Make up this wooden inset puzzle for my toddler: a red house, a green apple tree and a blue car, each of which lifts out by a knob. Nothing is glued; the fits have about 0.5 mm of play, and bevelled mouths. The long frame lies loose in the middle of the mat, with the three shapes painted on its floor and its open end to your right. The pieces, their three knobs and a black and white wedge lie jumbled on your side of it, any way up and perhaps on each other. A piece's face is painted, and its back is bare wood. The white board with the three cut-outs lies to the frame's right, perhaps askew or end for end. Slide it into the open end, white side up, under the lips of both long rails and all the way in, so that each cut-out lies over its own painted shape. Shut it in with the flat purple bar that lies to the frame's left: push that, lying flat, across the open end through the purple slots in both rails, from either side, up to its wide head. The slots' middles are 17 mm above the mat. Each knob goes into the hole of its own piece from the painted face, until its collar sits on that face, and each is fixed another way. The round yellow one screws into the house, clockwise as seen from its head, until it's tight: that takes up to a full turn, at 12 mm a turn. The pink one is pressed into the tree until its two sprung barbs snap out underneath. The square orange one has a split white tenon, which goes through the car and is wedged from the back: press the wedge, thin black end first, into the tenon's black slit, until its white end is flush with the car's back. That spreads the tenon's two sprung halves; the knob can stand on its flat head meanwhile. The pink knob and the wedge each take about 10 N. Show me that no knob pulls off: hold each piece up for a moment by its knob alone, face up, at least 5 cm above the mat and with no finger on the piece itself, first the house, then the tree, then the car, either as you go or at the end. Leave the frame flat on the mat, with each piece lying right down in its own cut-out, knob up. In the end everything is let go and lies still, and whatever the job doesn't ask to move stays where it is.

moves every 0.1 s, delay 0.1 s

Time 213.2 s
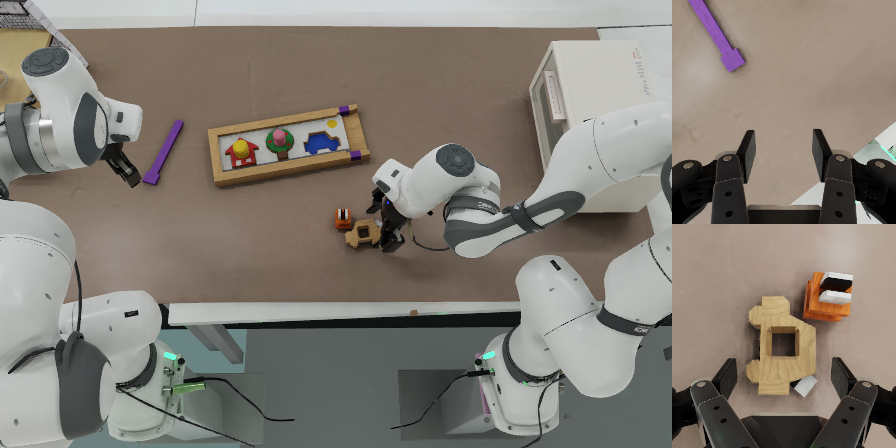C566 R521797382462592501486493599083e637676351 L394752392500600500570500429049e408669273

R500498499
R500498499
R500498498
R500498498
R500498498
R500498498
R500498498
R500498498
R500499498
R500499498
R501500497
R501501498
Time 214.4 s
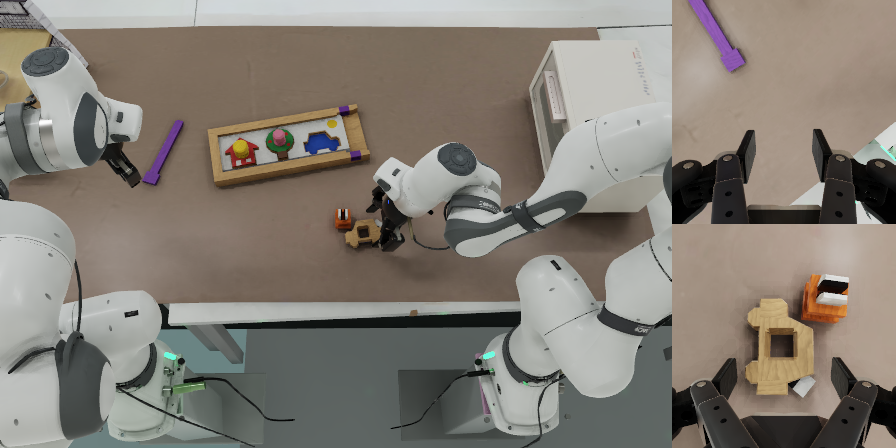C566 R520796382460592500486494599083e638676351 L394752392500600500570500429049e408669273

R502502498
R502502498
R502502499
hold
R501500500500500500460
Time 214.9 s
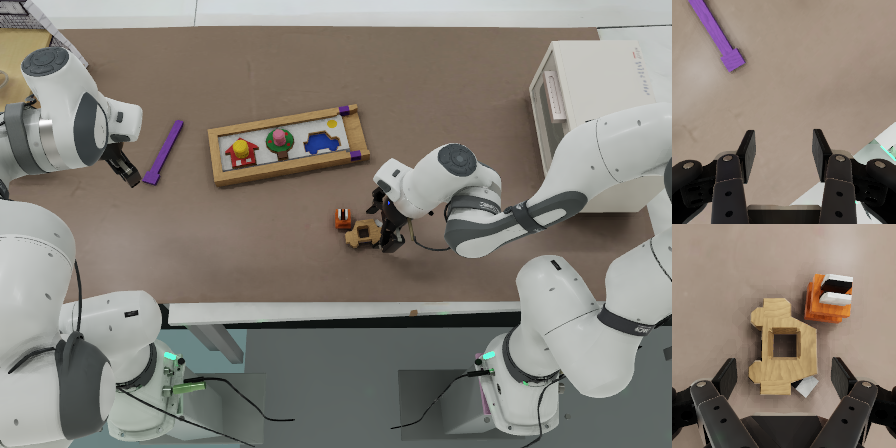C566 R520796382461592500486494599083e638676351 L394752392500600500570500429049e408669273

R500500500500500500460
R500500500500500500460
R500500500500500500460
R500500500500500500460
R500500500500500500460
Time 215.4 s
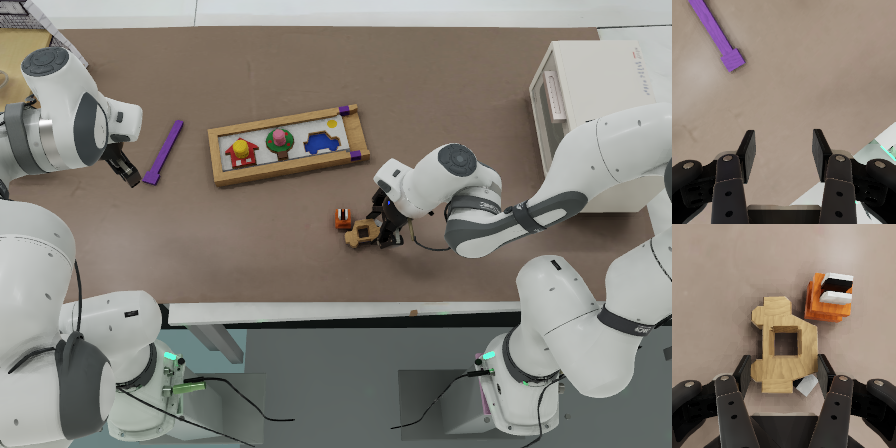C566 R521796382461592500486494599060e638676351 L394752392500600500570500429049e408669273

R500500500500500500460
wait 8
R500493500
R500486500
R496472502499501501490
R493460504498502503490
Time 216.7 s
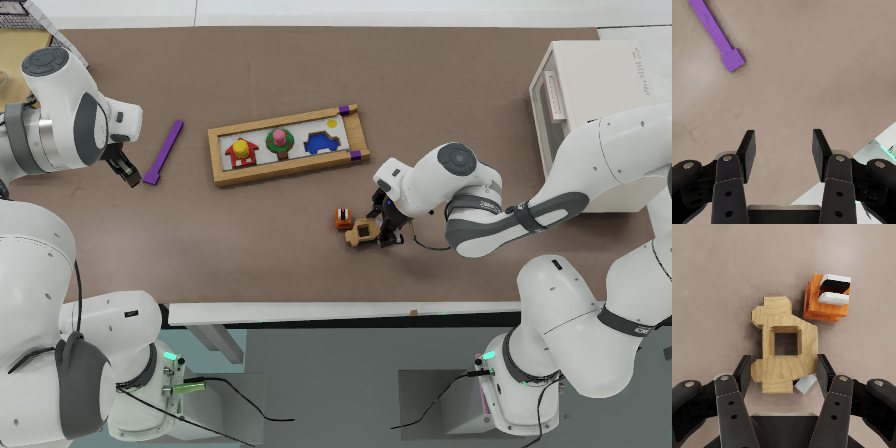C566 R521794382462592501486493599060e639677350 L394752392500600500570500429049e408669273

R484458509495505506490
R477460514494506508490
R473469516493507509490
R472477515493506508490
R477487508494505505490
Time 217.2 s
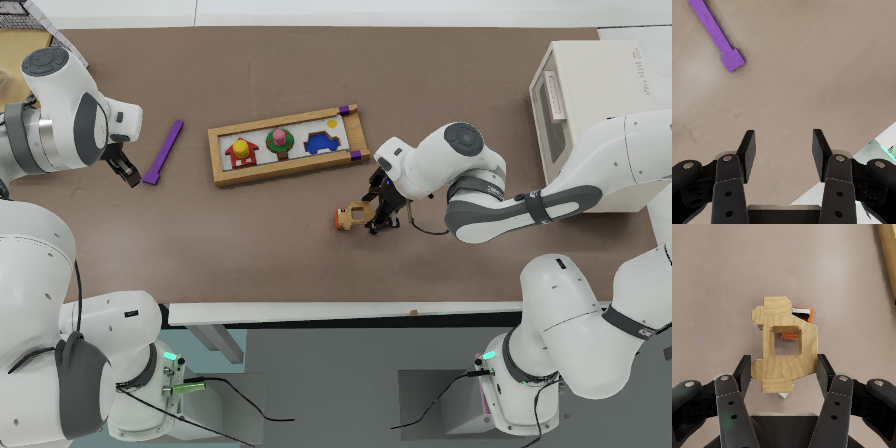C566 R516780387454589502493495600060e647681349 L394752392500600500570500429049e408669273

R478495507495504504490
R478499506494505504490
R480505505495505504490
R481509505495504504490
R485509504496503502490
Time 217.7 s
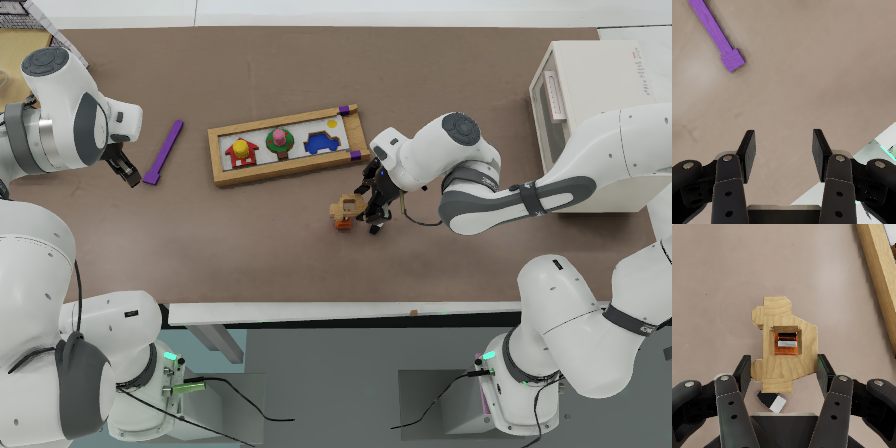C566 R512779389451587500495498600060e646682352 L394752392500600500570500429049e408669273

R487509504498503501490
R489509504499503501490
R490510505
R491510505
R492511505
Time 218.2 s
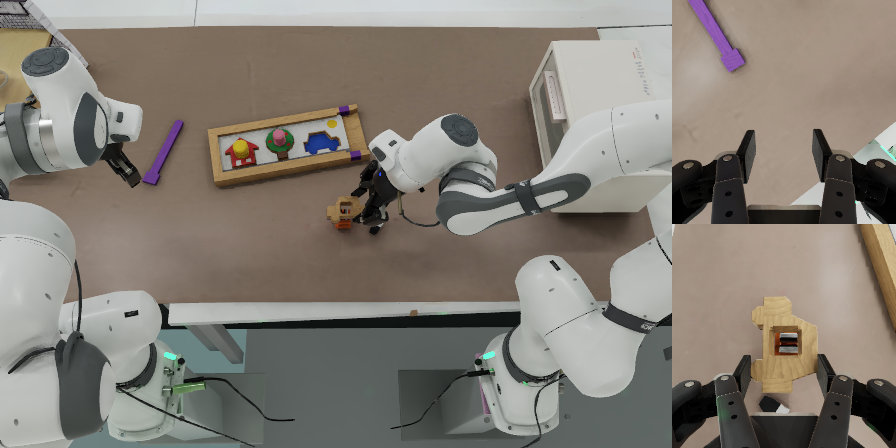C566 R510782389449586497496501600060e644683355 L394752392500600500570500429049e408669273

R492511505
R493510505
R493508505
R493506505
R493505505
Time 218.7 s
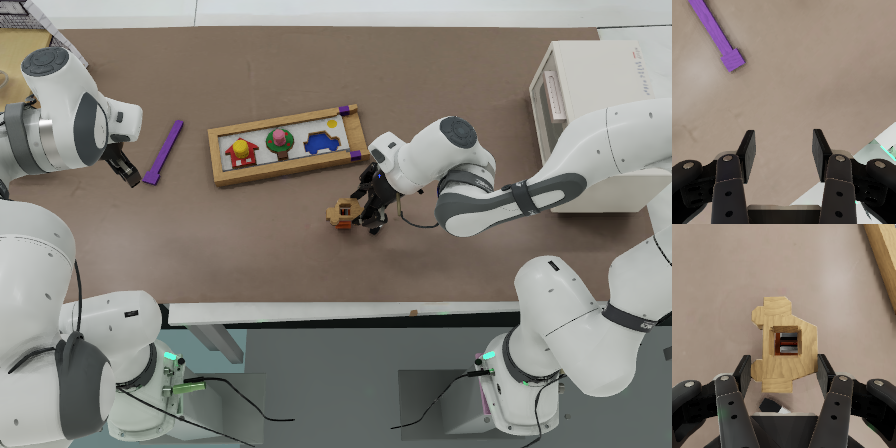C566 R510784388449586497496501600060e643682356 L394752392500600500570500429049e408669273

R493505505
R494505505
R496503505
R498501505
R500500504
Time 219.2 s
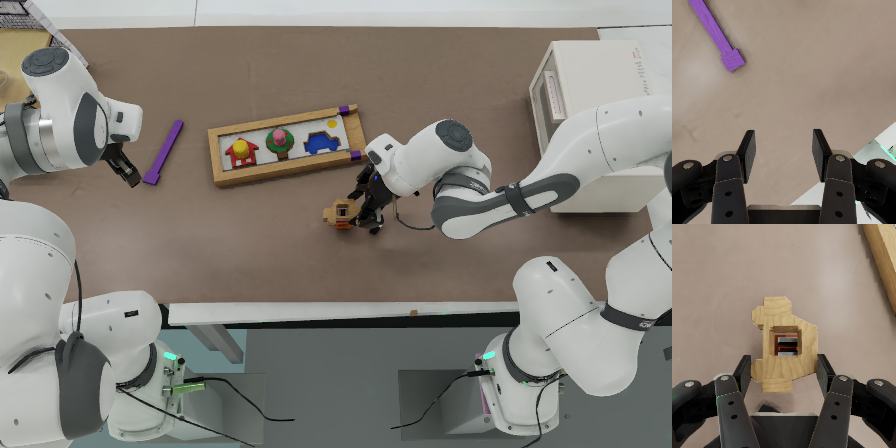C566 R508785389449586499498500600060e639680356 L394752392500600500570500429049e408669273

R501499502
hold
R500499498
R500499498
R500499498
R500499498
R500499498
R500499498
R500499498
R500499498
R500498498
R500499498
R500499498
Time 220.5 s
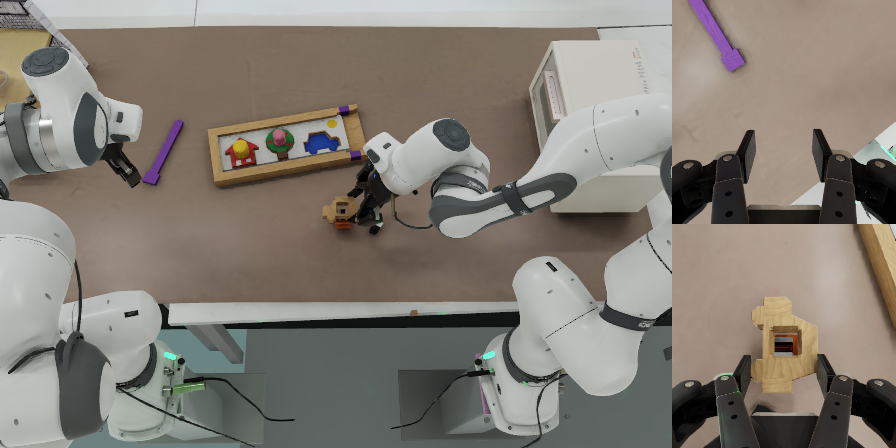C566 R508785390450587500499499600060e637679356 L394752392500600500570500429049e408669273

R501499498
R501500498
R502501498
R502501498
R502501498
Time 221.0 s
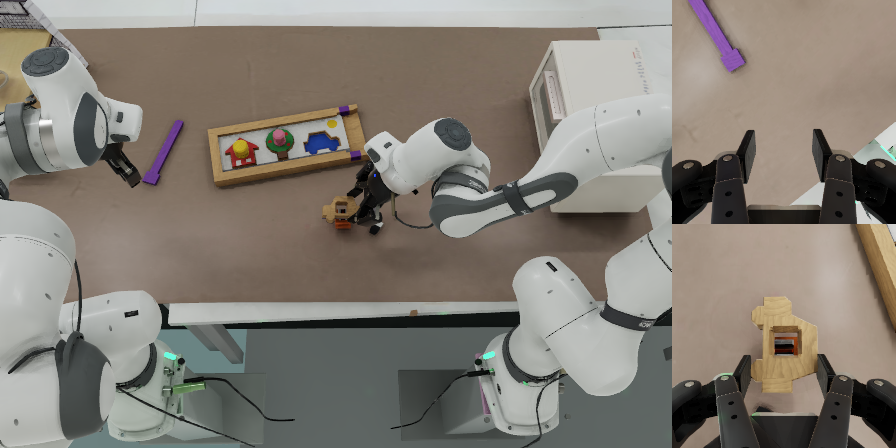C566 R508784390449586499499500600060e638680356 L394752392500600500570500429049e408669273

hold
hold
hold
hold
R501501499
R503502498499500499490
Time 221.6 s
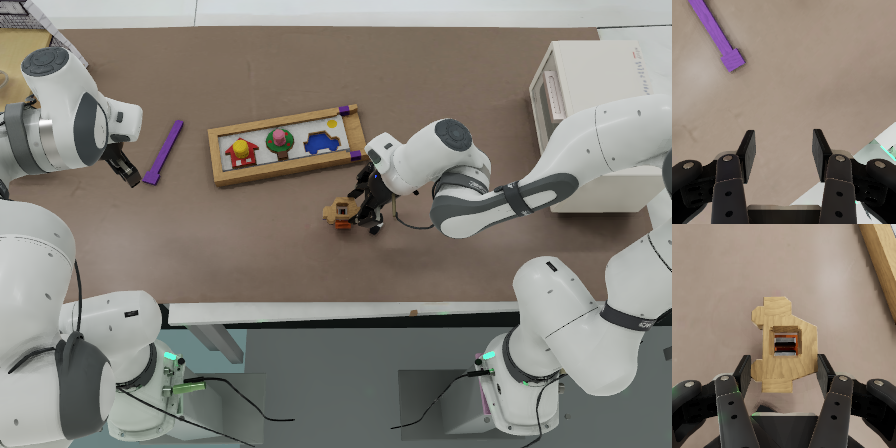C566 R508785390449586499499500600060e639680356 L394752392500600500570500429049e408669273

R503502498
R502501499
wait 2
R498501501
R497503502
R497505502
R497506502
R497508501
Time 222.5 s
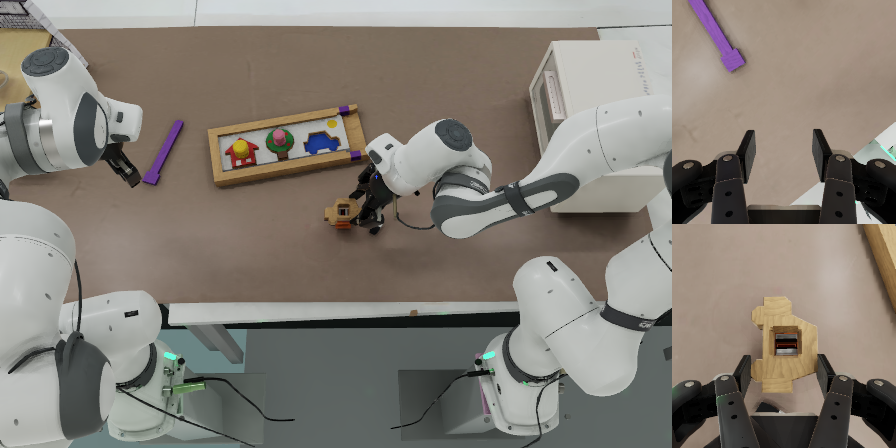C566 R509786389450587499499501600060e639680356 L394752392500600500570500429049e408669273

R497510501
R497511501
R497511501
R497511501
R497511502
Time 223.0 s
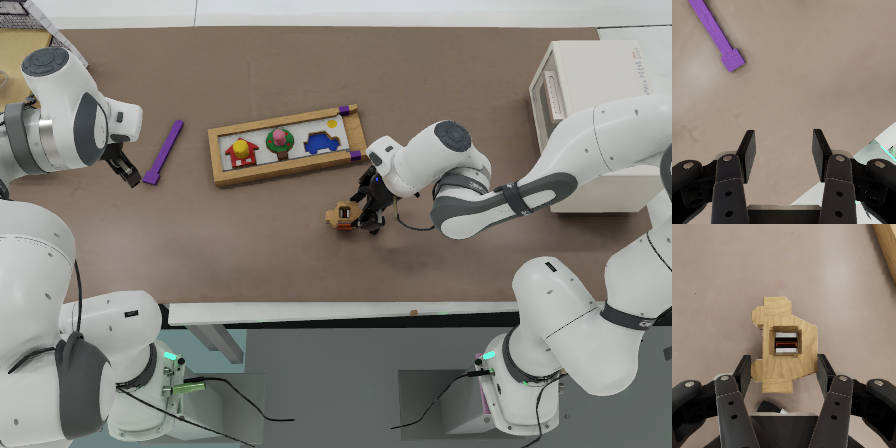C566 R510788388451587497499503600060e638681357 L394752392500600500570500429049e408669273

R497509503
R497507504503500499490
R497505505503500499490
R497504505504500499490
R497504506504500499490
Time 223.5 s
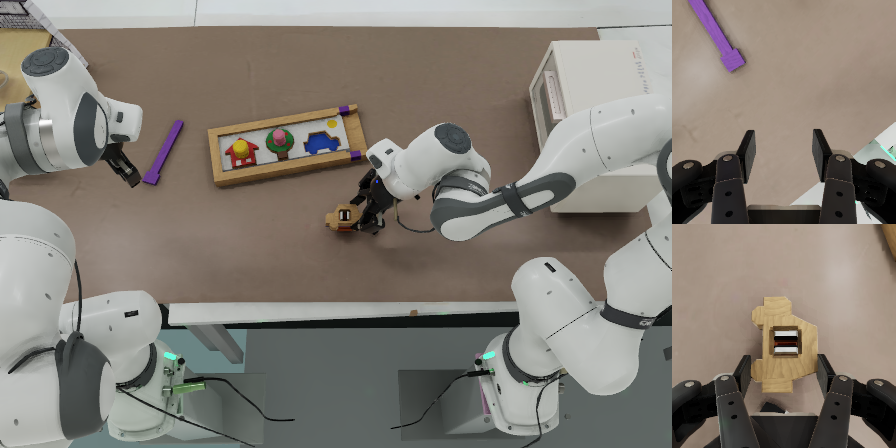C566 R510790388450587496498504600060e638681358 L394752392500600500570500429049e408669273

R498504506504500499490
R498504506504500499490
R500504506503500498490
R501504505502501498490
R503504504
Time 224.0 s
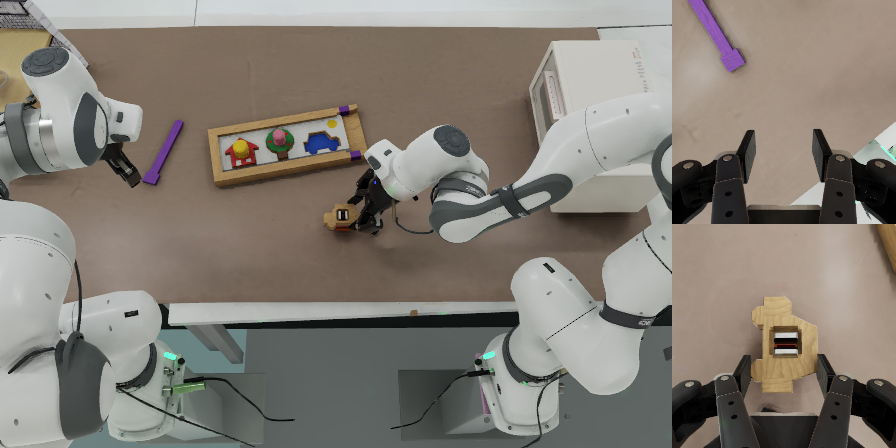C566 R508790388449586497497501600060e636680358 L394752392500600500570500429049e408669273

R503504504
R504504504
R504504504
R504504504
R504504504500501498514
R504504504500501498512
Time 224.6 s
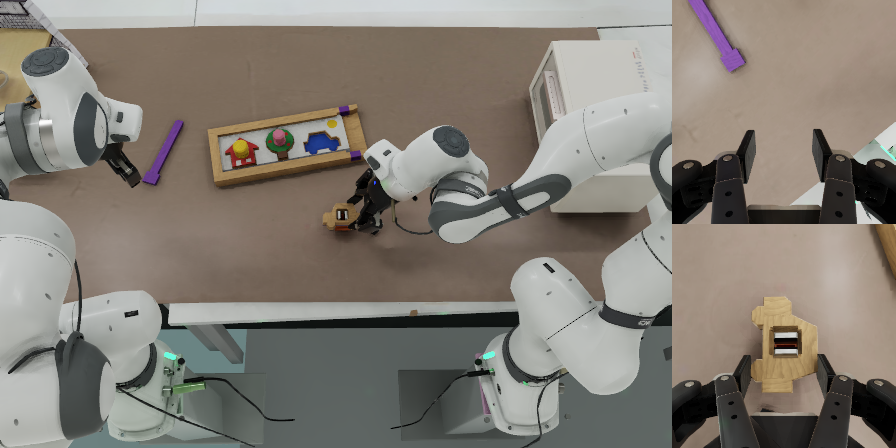C566 R508790388449586498497501600060e635679358 L394752392500600500570500429049e408669273

R504504504500501498512
R503503503500501498506
hold
R498497500
R498497500
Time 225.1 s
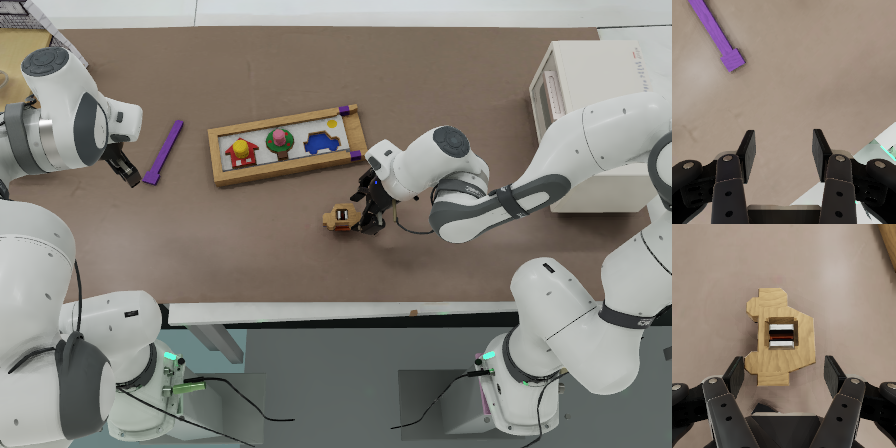C566 R510791389451587498498501600072e634679358 L394752392500600500570500429049e408669273

R498498499
R499498499
R499498498
R500498499
hold
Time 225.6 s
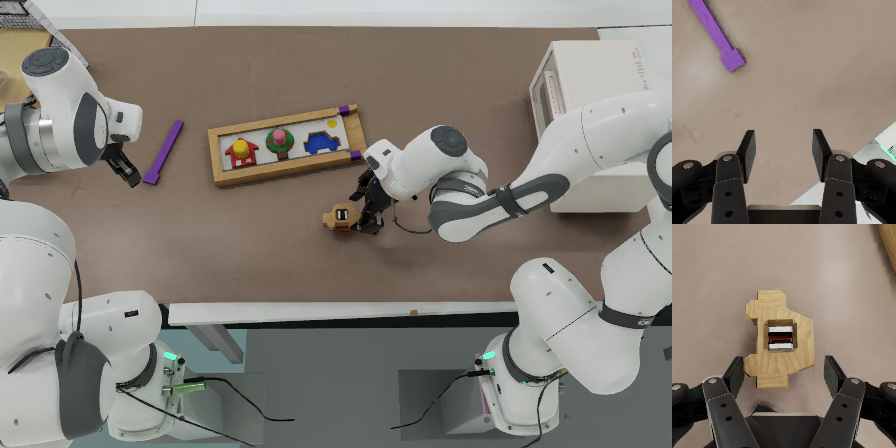C566 R509791389451587499498501600072e634679358 L394752392500600500570500429049e408669273

hold
R504493500
R508486499
R515474499498502501500
R521464498495504502500
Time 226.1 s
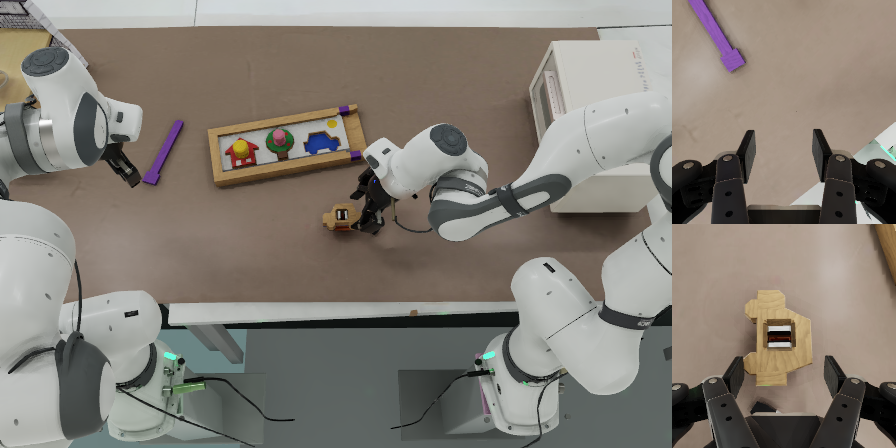C566 R510789390453588500498499600072e636679357 L394752392500600500570500429049e408669273

R519471495488509503500
R514482491482513504500
R507493488479516504500
R503499487477517502500
R501500489477518501500
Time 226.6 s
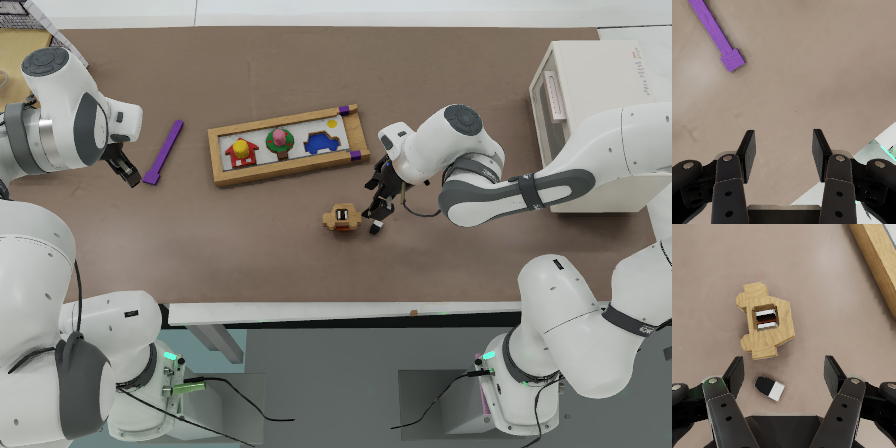C566 R517782392455589497514511598072e646681352 L394752392500600500570500429049e408669273

R501501493477518500500
R501501494477519499500
R500502495477519499500
R499502495477519498500
R498502495477518498500
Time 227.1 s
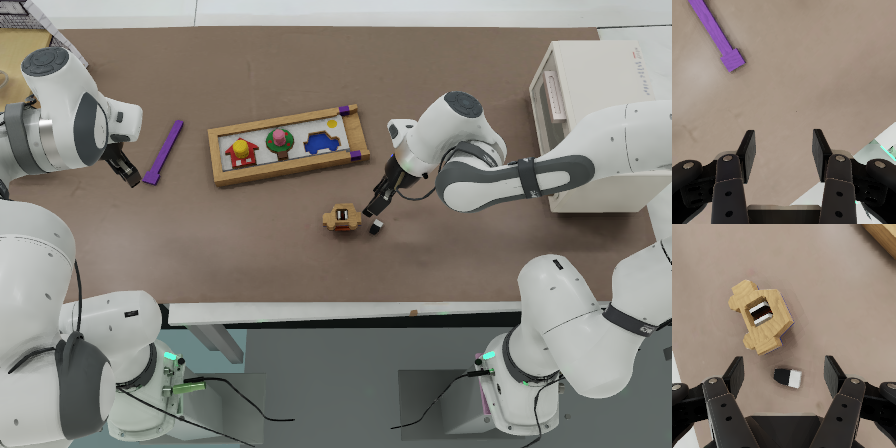C566 R520783392457589486541534585072e646682352 L394752392500600500570500429049e408669273

R498502495478518498500
R498502496478519497500
R499502496478519496500
R500503497478519495500
R500503498479519494500
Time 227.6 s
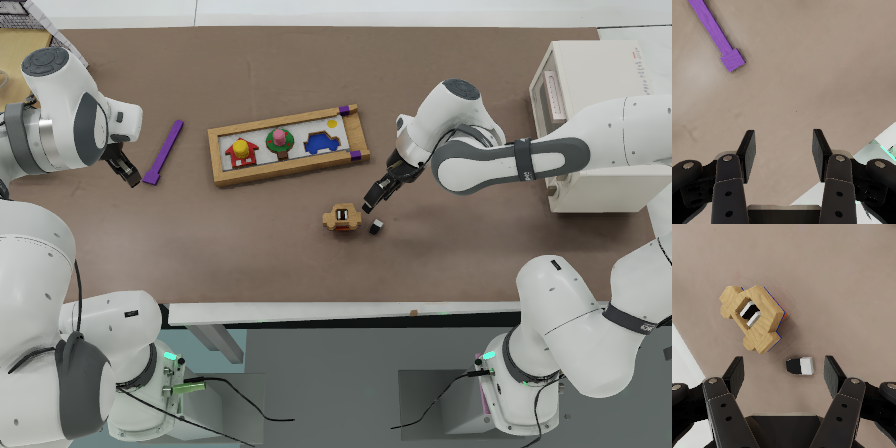C566 R521783392458587475561547564072e645683354 L394752392500600500570500429049e408669273

R500504499479519494500
R500504500480519493500
R501505501480519492500e478489505
R501505502481519490500e475487505
R502506503481518489500
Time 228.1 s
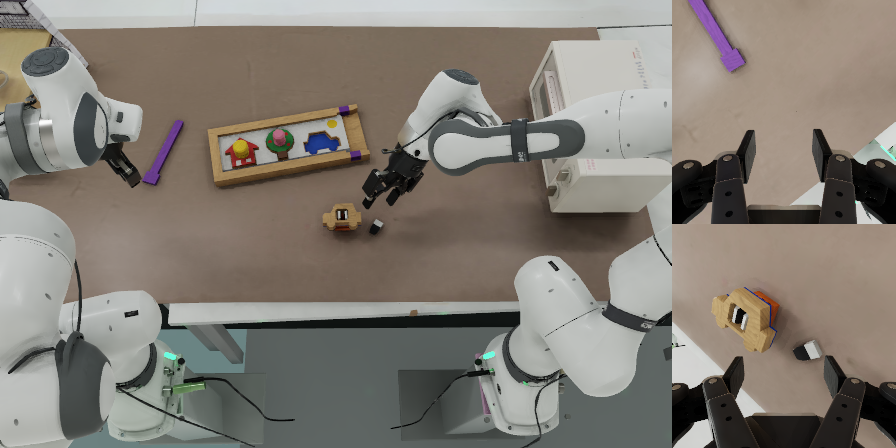C566 R523784391459583463579553531072e642683357 L394752392500600500570500429049e408669273

R502506503482518488500
R501505503482518489500
R501504504482518488500
R501504504482518488500
R501503504482518488500
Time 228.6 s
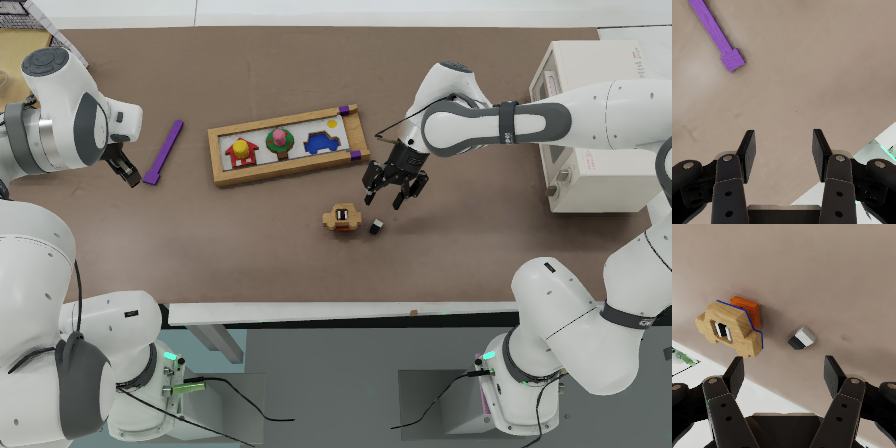C566 R525786392463580453591542501072e637681359 L394752392500600500570500429049e408669273

R501503504483518488500
R501502504483518488500
R500502504484517488500
R500501505485516489500
R499501505487514489500
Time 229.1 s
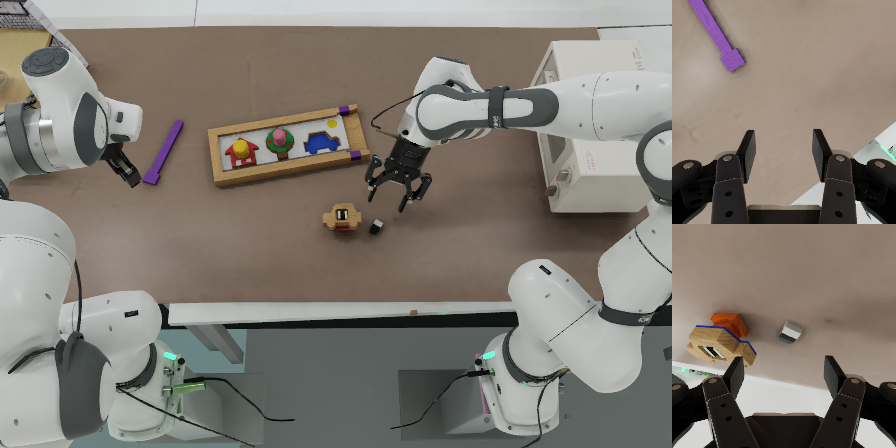C566 R527787392466576445594525477072e632680361 L394752392500600500570500429049e408669273

R498500504489513491500
R497500504490511492500
R497499503492509494500
R497499504493508495500
R496498504494507496500
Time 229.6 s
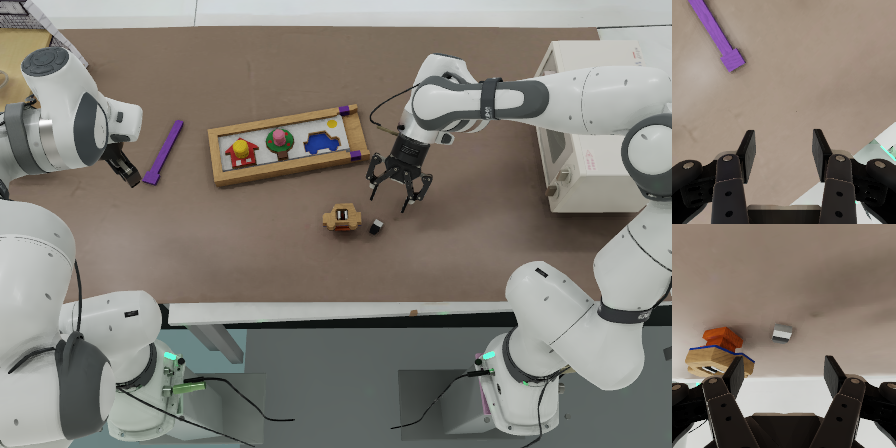C566 R529788392468573440592509462072e628680363 L394752392500600500570500429049e408669273

R496498504494507497500
R496498503495507497500
R496498503495507497500
R496498503496505499500
R495497503497504500500
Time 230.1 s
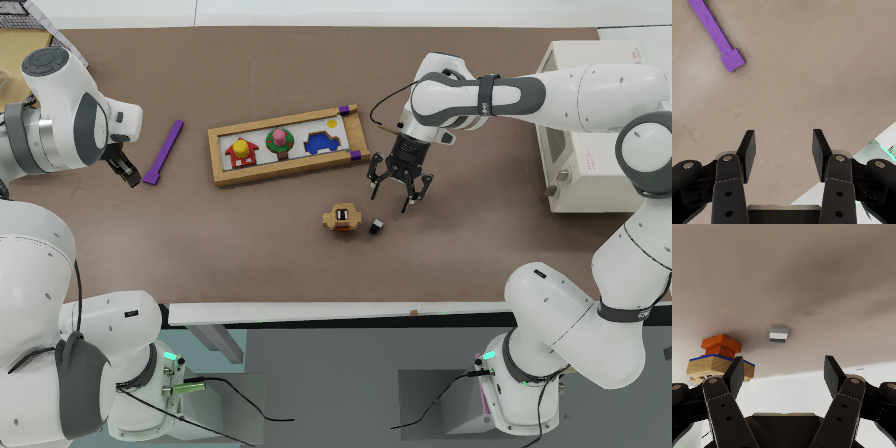C566 R529788393469572438590501457072e627681365 L394752392500600500570500429049e408669273

R494497503498503501500
R494497503499503501500
R494497503499503501500
R495498503
R497499502
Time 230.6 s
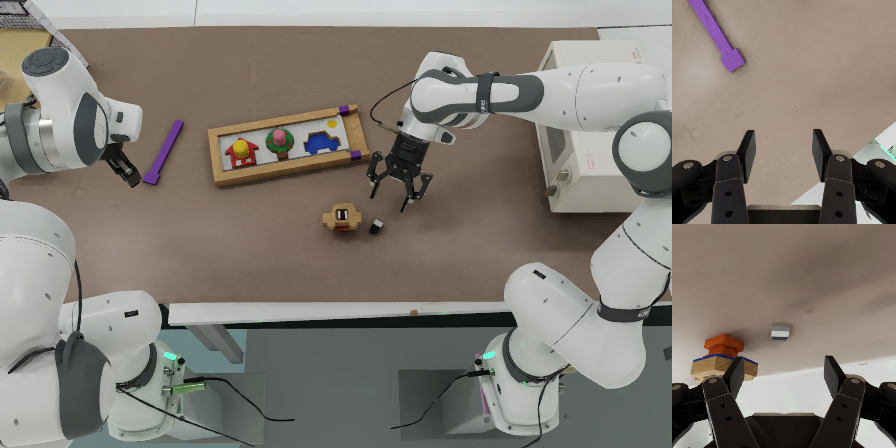C566 R528787393468570437589499454072e626680365 L394752392500600500570500429049e408669273

hold
hold
hold
hold
hold
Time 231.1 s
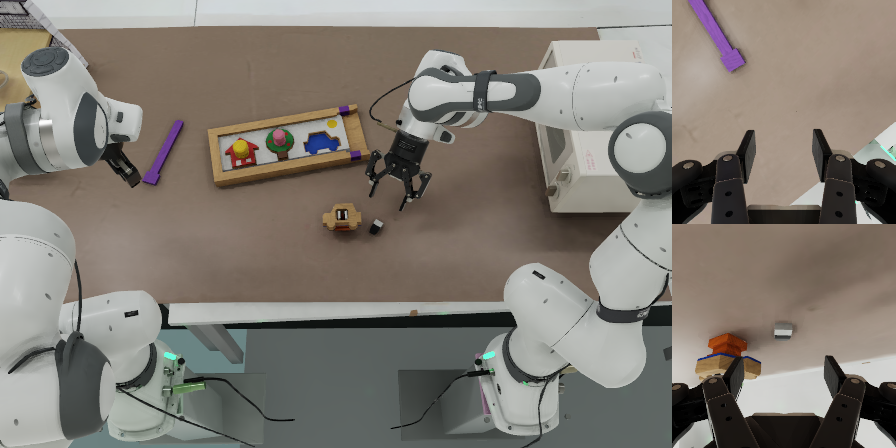C566 R528787393468571437588499453072e624679364 L394752392500600500570500429049e408669273

hold
hold
hold
R498505497500502501469
R497510495500503501469
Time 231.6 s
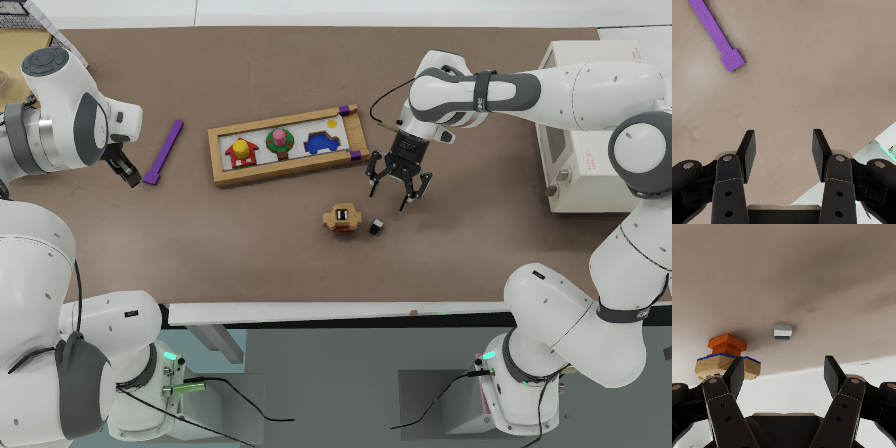C566 R528787394467571437589500454071e624679364 L394752392500600500570500429049e408669273

R496516492500505501472
R496520489500506501488
R497516490500505501500
R497514490499504501500
R496511491499503501500
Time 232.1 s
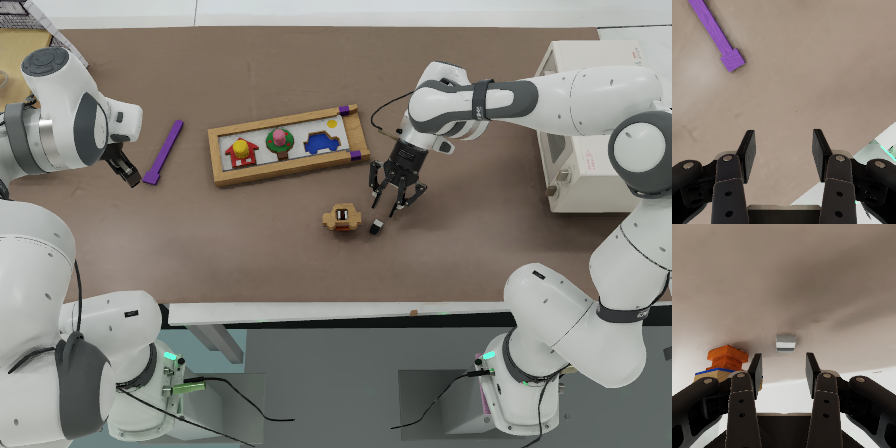C566 R527792392464571440586500449042e625680364 L394752392500600500570500429049e408669273

R496509492
R495508492
R494508492
R493508492
R493507493
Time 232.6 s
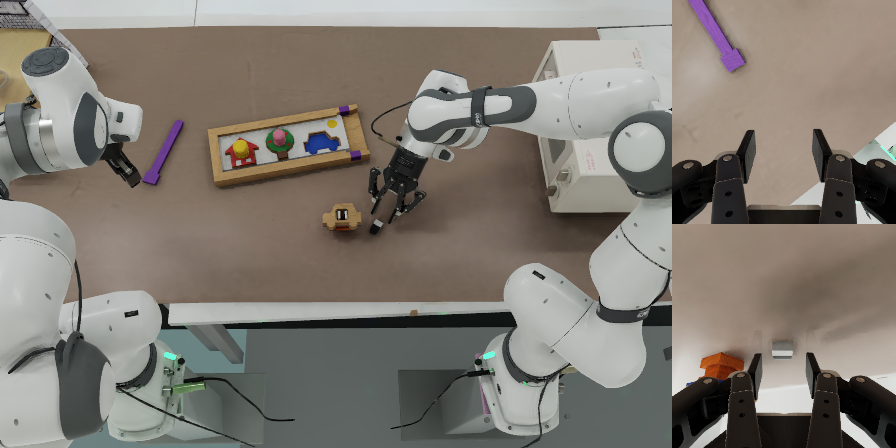C566 R526795389463571440585500448042e625680364 L394752392500600500570500429049e408669273

R493506494
R493505494
R494504495
R494503496
R494502497
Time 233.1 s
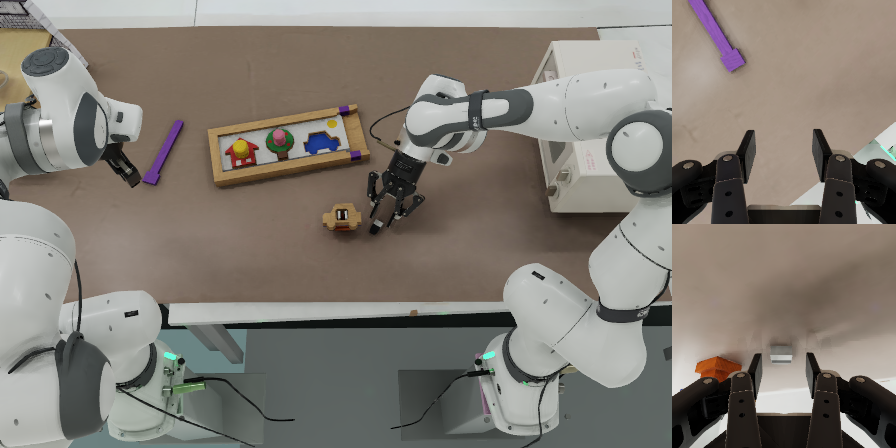C566 R526797388463572441585500448042e624680365 L394752392500600500570500429049e408669273

R495502498
R495502498
R495502498
R495501497
R495501498
R497500499
hold
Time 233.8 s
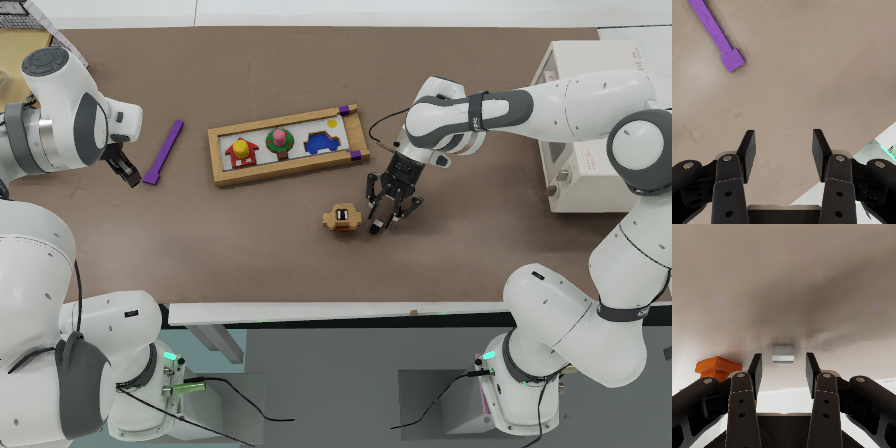C566 R524797387462570440585501447042e625681366 L394752392500600500570500429049e408669273

hold
hold
R502500502
R502500502
R502500502
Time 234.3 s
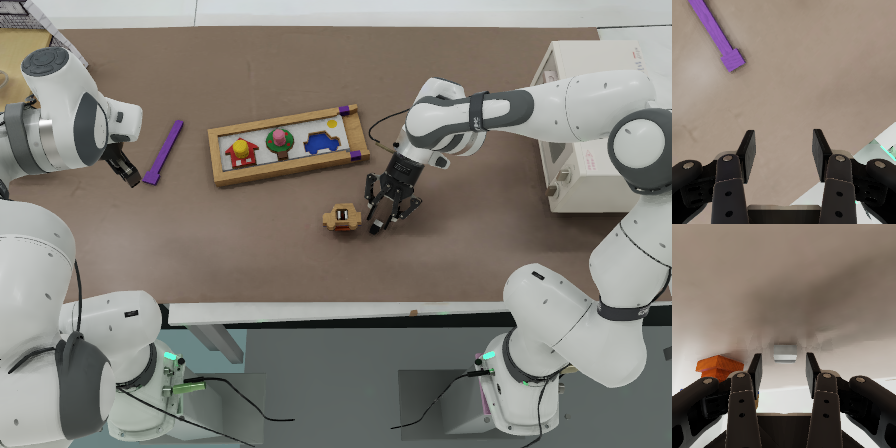C566 R524798387461569439585501447042e625682366 L394752392500600500570500429049e408669273

R502500501
R502500501
R502500501
R502500501
R502500501
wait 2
